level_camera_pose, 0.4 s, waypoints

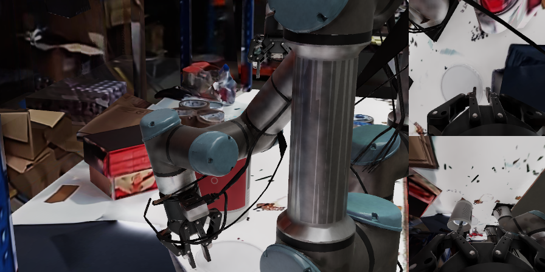R 184 373 1540, -9 76 -64, 99 0 -15, 87. L -11 640 1092, 23 97 10, -89 25 -37, 29. Camera 670, 0 33 94, 100 0 0
R546593635491576436599500485087 L497660523523597510411525463029

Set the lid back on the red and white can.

R546593635491576436599500485088 L497662523523597510411525462028
